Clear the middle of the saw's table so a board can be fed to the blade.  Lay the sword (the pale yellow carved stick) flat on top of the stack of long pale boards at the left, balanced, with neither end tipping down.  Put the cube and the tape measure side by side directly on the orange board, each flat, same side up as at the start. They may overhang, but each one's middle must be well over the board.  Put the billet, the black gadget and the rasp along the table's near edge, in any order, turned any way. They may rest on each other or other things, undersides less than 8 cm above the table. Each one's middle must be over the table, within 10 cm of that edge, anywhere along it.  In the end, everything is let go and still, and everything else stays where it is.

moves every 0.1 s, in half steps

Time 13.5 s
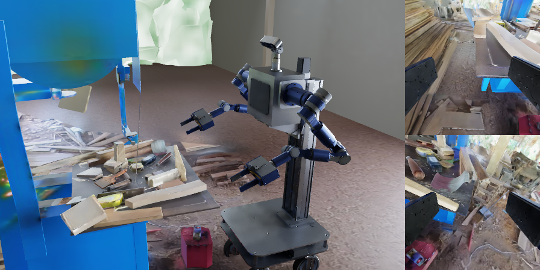C520 R473685793412535469458469585086e602669854 L540687605412537469466497594086e674673652

L480500525497514497491
L458500551495526492491
L440498572491538488500
L429496585490546488500
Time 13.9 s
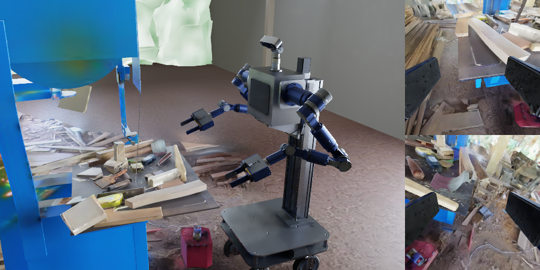C520 R472685793412535469458469585086e602669854 L530687617410542487487503599078e668675636

L427496589490548488500
L428496587490546488500
L428496587487548489500
L426498586487548489500e367466375
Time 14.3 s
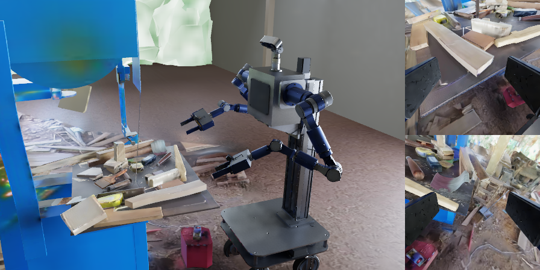C520 R473685793412535469458469585086e602669854 L515687637415550515523509597078e647674609

L428500582488546487500e357454391
L428502580488546487500
L428504582489546490500
L428508580489546490500
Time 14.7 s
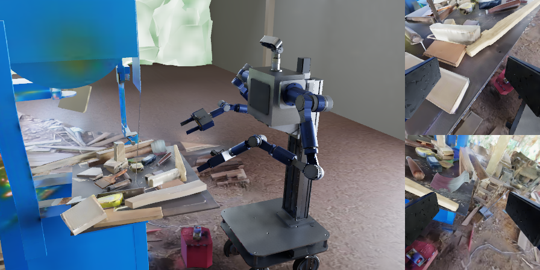C520 R473685793412535469458469585086e602669854 L501689655430560539556513582078e616663593

L427508584490546488500
L427508584490546488500
L426510586490546488500
L426510588490546488500e362460586
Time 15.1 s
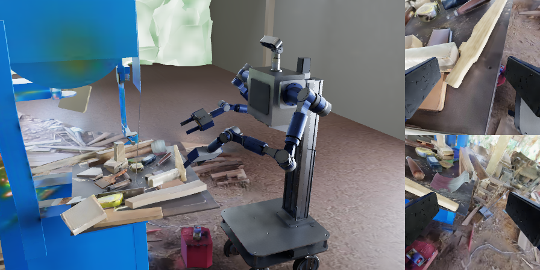C520 R473685793412535469458469585086e602669854 L486694673453569554582512556078e586649597

L432512588491546488500e372466617
L433514586491544488500
L451506571493534489500
L462498557496526492500
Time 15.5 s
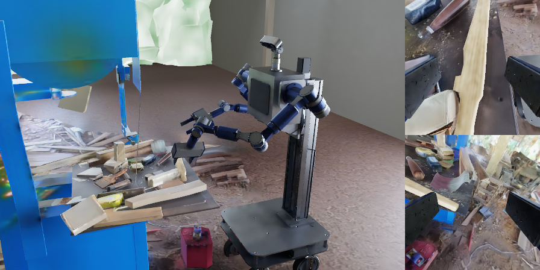C520 R473685793412535469458469585086e602669854 L474698689476576561595507530078e563639621

L480500527497514497500
L495496509
hold
hold
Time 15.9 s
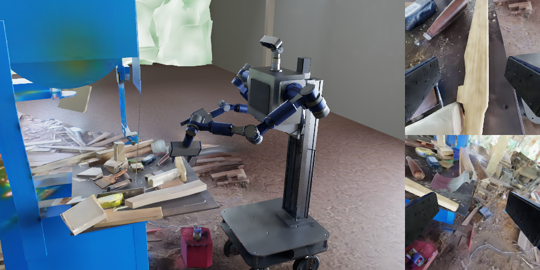C520 R473685793412535469458469585086e602669854 L472697692479576562596506526078e558634628

hold
L494524521499504504500
L487548546497508508500
L492550540498506506500
L498544518
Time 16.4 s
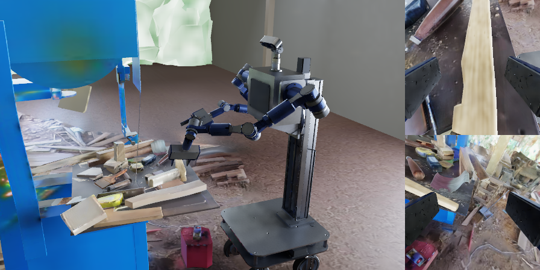C520 R473685793412535469458469585086e602669854 L470706698478576561597510522078e557633636

L501526504500500500460
L501506503501500498460
L500498500500502500460e497494509
L497498501500500500460
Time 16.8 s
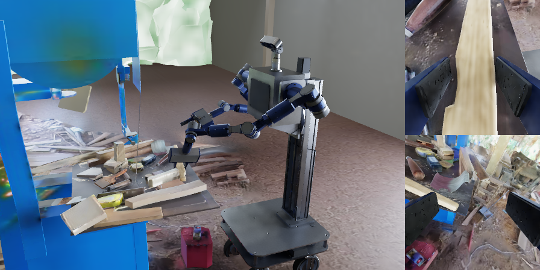C520 R473685793412535469458469585086e602669854 L471709698478576561597510522051e557633638

L500500500500500500460
L500498500500500500460
hold
hold
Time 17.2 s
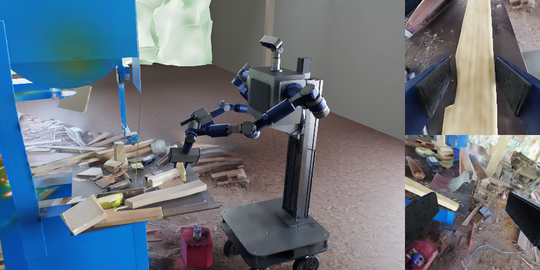C520 R473685793412535469458469585086e602669854 L471709698478576561597510523051e557633638

hold
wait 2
L500464500
L500430500
L518420481497488501490
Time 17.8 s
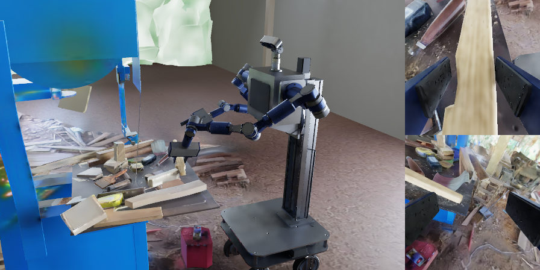C520 R473685793412535469458469585086e602669854 L470697699477576561596510525051e559635632

L535412468497476501490
L559448454499464504490
L569488440499454504490e589592419
L574506436497454501490e593602455
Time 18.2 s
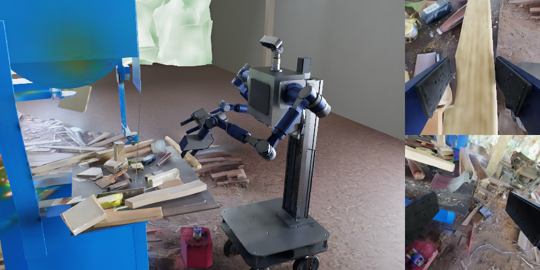C520 R473685793412535469458469585086e602669854 L483688688460576551585510552051e573648612

L571504439498450499490
L572506441498450499490
L571500439497452501490e579576510
L571500439499452502490e579580535
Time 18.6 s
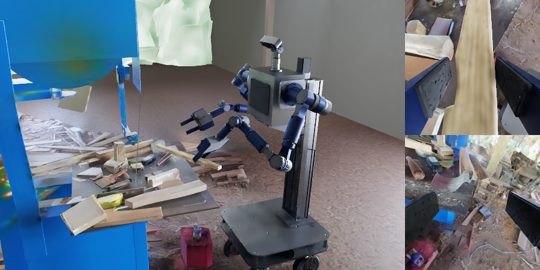C520 R473685793412535469458469585086e602669854 L498688675444577531560512579051e589664611

L574506442500450500490
L572502441497450501490
L571500441499450502490e562558565
L558502440500452500490e555556582
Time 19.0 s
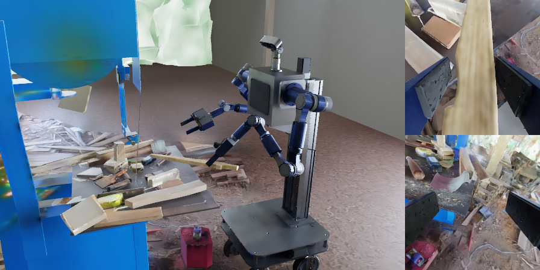C520 R473685793412535469458469585086e602669854 L513688661435576507526513596051e602676620

L545500442500450500490
L520500439500450500490
L500500436500450500490e504516572
L463498433499450502490e481506580
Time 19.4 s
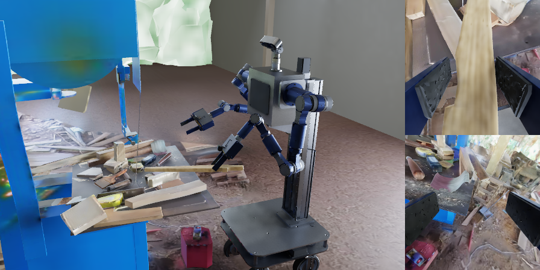C520 R473685793412535469458469585086e602669854 L515688648437576483489513598051e604680634

L437500434499450502490
L412498436499456502490
L396500441499462502490
L391496443499464502490
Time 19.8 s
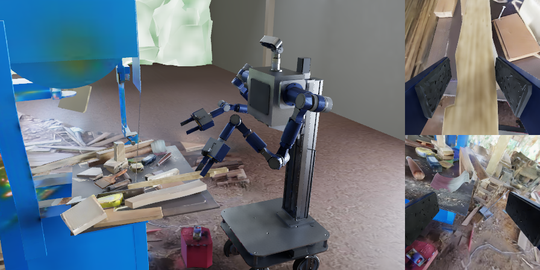C520 R473685793412535469458469585086e602669854 L496689634446575463458514590051e591674643

L390496445499464502490e413440534
L420506462499474502490e441456528
L452516478499486502490
L478512490500494500490
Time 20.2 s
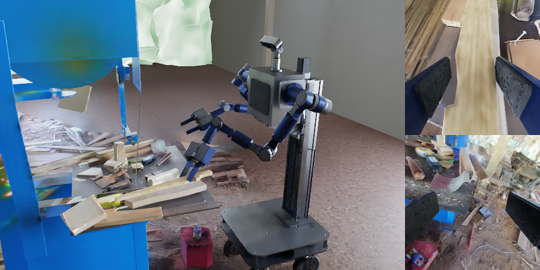C520 R473685793412535469458469585086e602669854 L482691627452575454443514581051e580666647

L494502498
hold
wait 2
L496516505
L493532512
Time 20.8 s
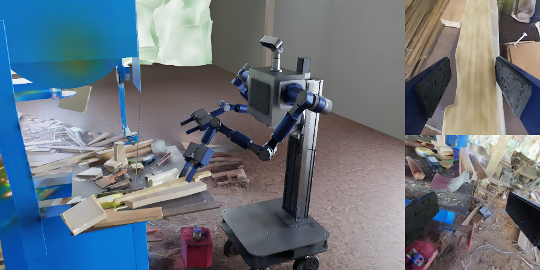C520 R473685793412535469458469585086e602669854 L481693627452575454443513581051e580666647

L497532509
L499526502
L500512500500500500517
L500502500500500500517
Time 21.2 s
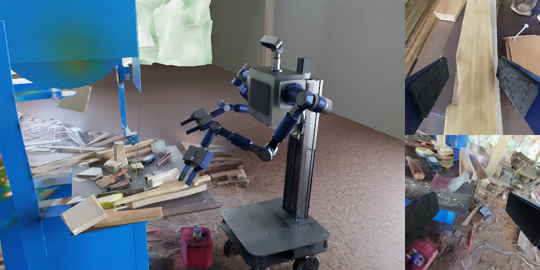C520 R473685793412535469458469585086e602669854 L480697628452575454443513581063e581667647

L500502500500500500510
hold
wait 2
L499468502
L498434506
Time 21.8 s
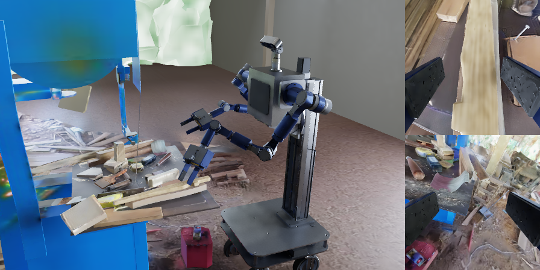C520 R473685793412535469458469585086e602669854 L480693628453575454443514581068e579666649

L473444545504500506500
L450462586507500511500
L442482602508500513500
L440496602508500513500
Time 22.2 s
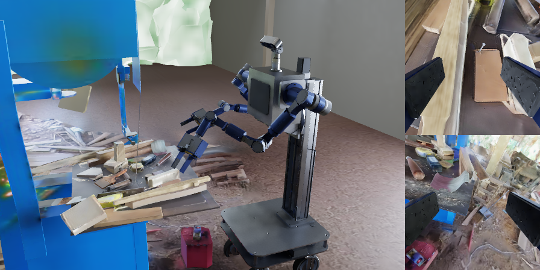C520 R473685793412535469458469585086e602669854 L470687645447573457441505581068e573658657

L443512598506500513500
L443524598505500510500
L460530570
L474530544
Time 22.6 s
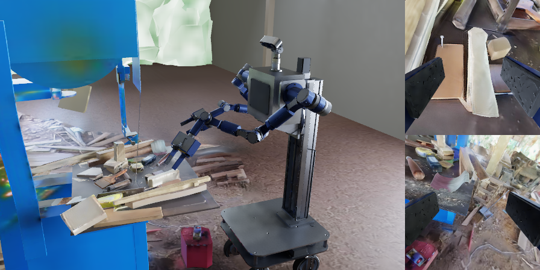C520 R473685793412535469458469585086e602669854 L460692663443571460442499581068e569651666

L489518519
L498504506
hold
hold
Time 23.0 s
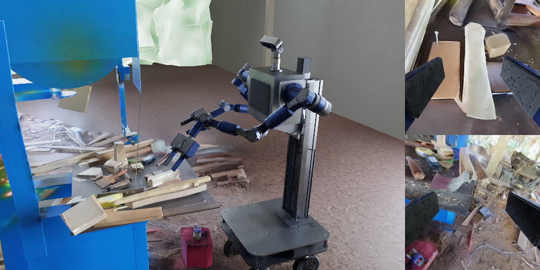C520 R473685793412535469458469585086e602669854 L459694664443571459441499581068e568649667

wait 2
L486528497500498500500
L473554492
L479550494
L491542497
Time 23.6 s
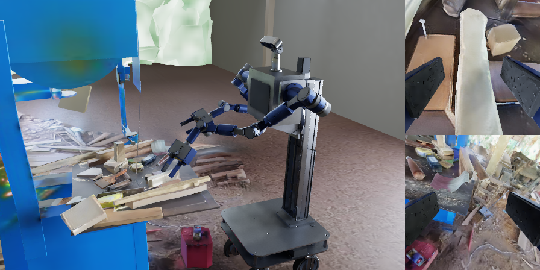C520 R473685793412535469458469585086e602669854 L456704663443571459441499580068e565645667

L496520499498498499460
L498504499498498499460
L500498500500500500460
L500500500500500500460
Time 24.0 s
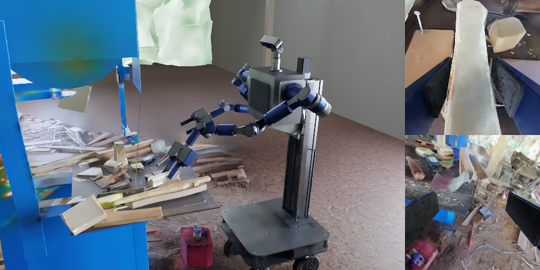C520 R473685793412535469458469585086e602669854 L456706663444572458440500580043e564643667

L500500500500500500460
L498498499502500501460
hold
hold
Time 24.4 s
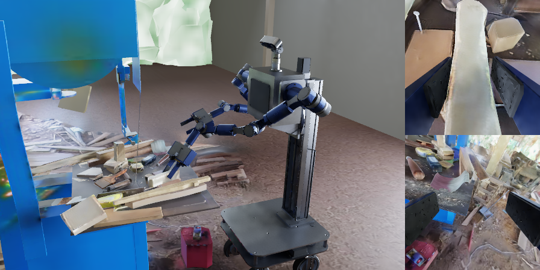C520 R473685793412535469458469585086e602669854 L456706664444572459440499580043e565644667

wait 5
L502464501500502500490
L504428501500506500490
L520448503500526500490
L533474510500544500490
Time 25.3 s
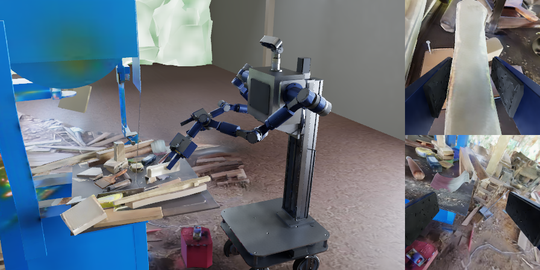C520 R473685793412535469458469585086e602669854 L457693664438571467453499588043e570652663

L543498509502546501490
L542504509500548500490
L540506508500550500490
L539506510503550499490
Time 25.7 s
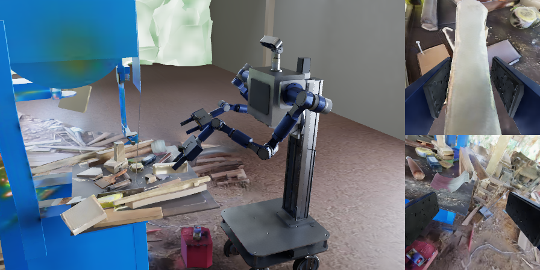C520 R473685793412535469458469585086e602669854 L466694666430571492488500599043e581667650

L540504508503550499490
L540506508500548500490
L540502508500548500490e527512431
L540504508501550498490
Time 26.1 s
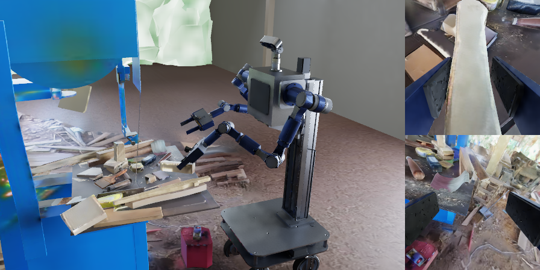C520 R473685793412535469458469585086e602669854 L474694669432571519527500596043e588671635

L540502508501550498490
L540502508500548500490
L540502508502548501490
L540500508503550499490
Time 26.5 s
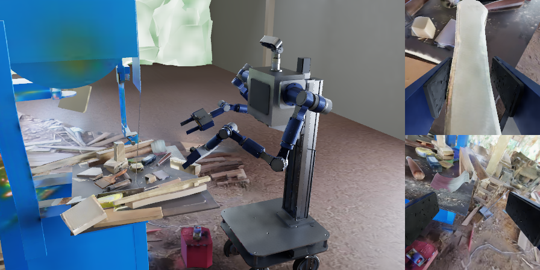C520 R473685793412535469458469585086e602669854 L483694672444571543561500579043e589668619

L534502506501546498490
L530504505500540500490
L522530504500526500490
L512554502500514500490
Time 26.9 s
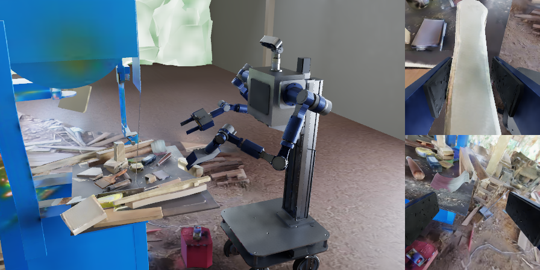C520 R473685793412535469458469585086e602669854 L488698673457571556579500561043e589664611

L506550502502506501490
L504538501
L502518501
hold
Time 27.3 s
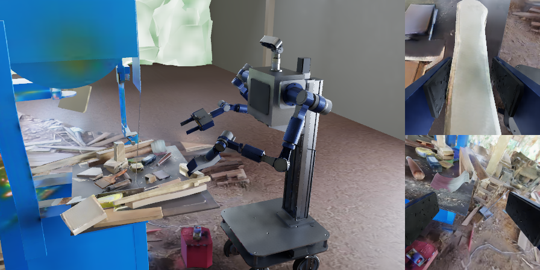C520 R473685793412535469458469585086e602669854 L489705673458571557580500560043e591665612

hold
hold
L500500500500500500517
L500500500500500500517
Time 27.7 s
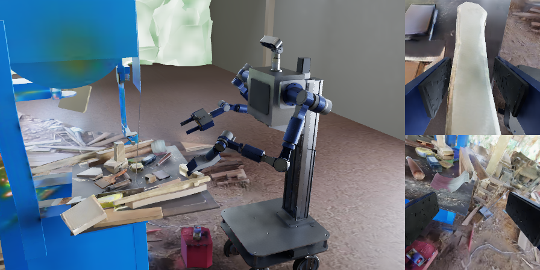C520 R473685793412535469458469585086e602669854 L489705673458570557580500560054e591665612

L499500502500500500512
L500500500
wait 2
L500466500
L500432500
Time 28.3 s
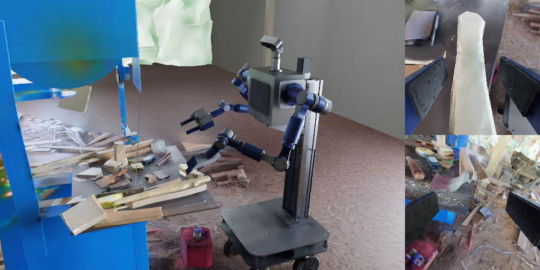C520 R473685793412535469458469585086e602669854 L489700673458570557580499560060e589664612

L462424495503488503513
L426428486507476509513
L398456482510468514500
L384488479511462517500
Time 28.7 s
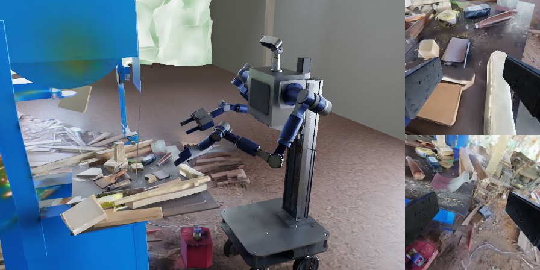C520 R473685793412535469458469585086e602669854 L472688669442563551566501575073e584662616

L382496479511460517500
L380498478512460515500
L382506479512464515500
L383510483510466514500
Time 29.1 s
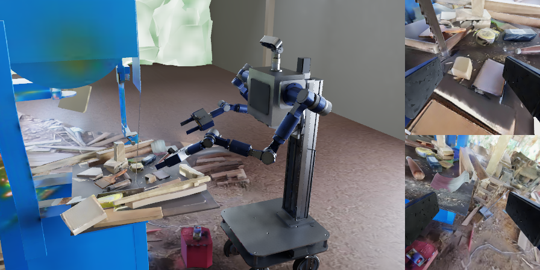C520 R473685793412535469458469585086e602669854 L446690664423552536542500591073e578662629

L415516488505482508500
L443520494
L472512494
L492498499
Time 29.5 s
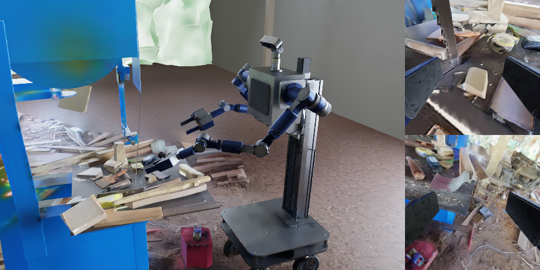C520 R473685793412535469458469585086e602669854 L436694662420550533537500593073e571656634

hold
hold
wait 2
L486532510500498500505
L472564518500496500505
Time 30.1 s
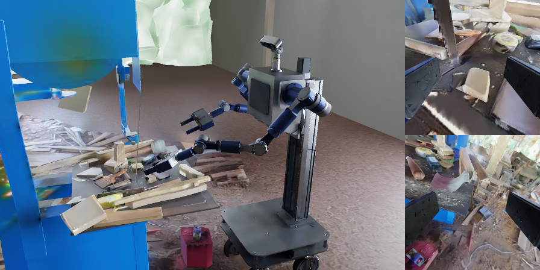C520 R473685793412535469458469585086e602669854 L434699663419550532536500593077e569654635

L480560514
L492550505
L492520504500500500460
L497500501503500499460
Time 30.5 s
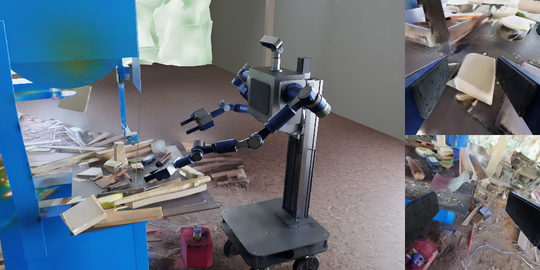C520 R473685793412535469458469585086e602669854 L432707665419550531536499593055e564648638

L500498500500500500460
L500500500500500500460
L500500500500500500460
hold
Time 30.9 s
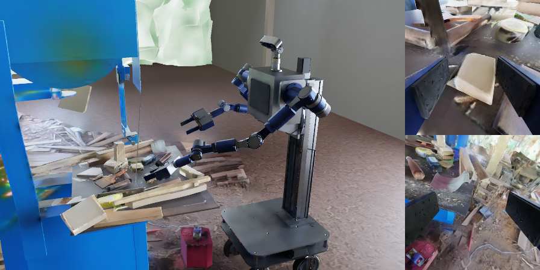C520 R473685793412535469458469585086e602669854 L432706665419550532536499593055e564648638

hold
hold
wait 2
L504470495500496500490
L508440490500492500490
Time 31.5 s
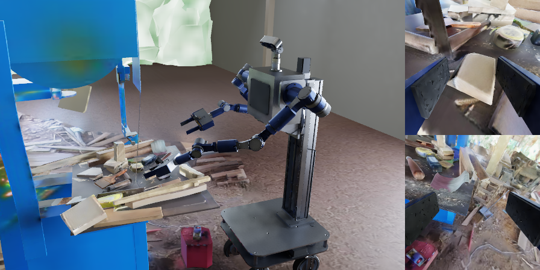C520 R473685793412535469458469585086e602669854 L432701665419550530534498594055e568652639

L531454467496476501490
L552478444498458499490
L560492441497452501490
L561498443498452499490
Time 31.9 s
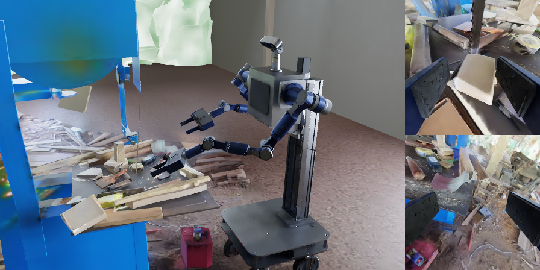C520 R473685793412535469458469585086e602669854 L442695653413550504504499600055e581666652

L560500445499454497490
L558496446500454500490
L544504461500466500490
L528512476500478500490
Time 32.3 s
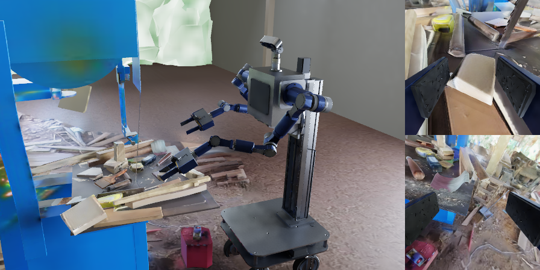C520 R473685793412535469458469585086e602669854 L452695643416550479476499597055e588668668

L513506488500490500490
L504502499
hold
hold
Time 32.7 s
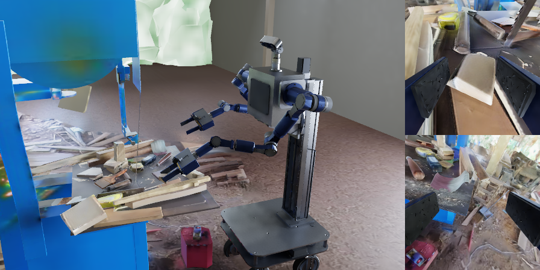C520 R473685793412535469458469585086e600670854 L454696642417550477473499596055e589668669

hold
R486502467503490492468 L498516499
R473504433504480482468 L497532501
R462502405506472477489 L500530500
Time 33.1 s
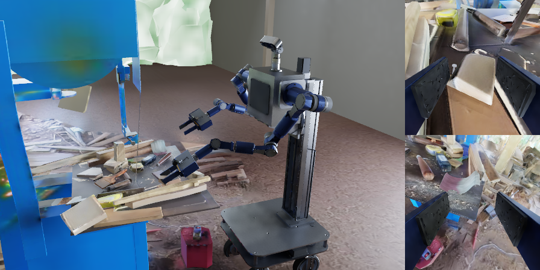C520 R469687783419544462447472580057e586674854 L453700643416550477473499596055e589669669

R454500387508468473500 L500524500
R451502384508466473500 L500514500500500500517
R451506384508466473500 L500504500500500500517
R452512387508466473500 L500500500500498500511
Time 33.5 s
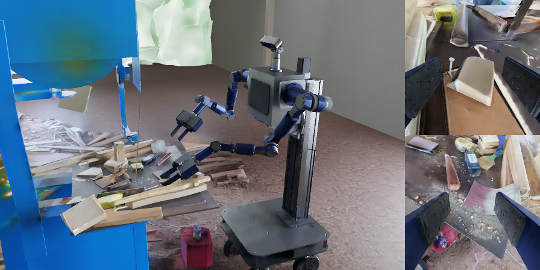C520 R459690758443563447424482562056e548676844 L453703643417550477473499596072e590669668

R452516385508466473500
R452524391508468473500 L503462497
R456524386506468472500 L504424495
R466518411504476478500 L541424470
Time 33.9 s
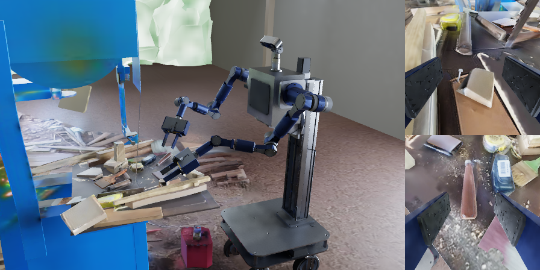C520 R450695735470574440409496541056e523668826 L455692641416550477473500596072e591669669

R475510434504482484500 L577440441
R488506468503490492500 L598462425
R496500492 L601478422
L601478422
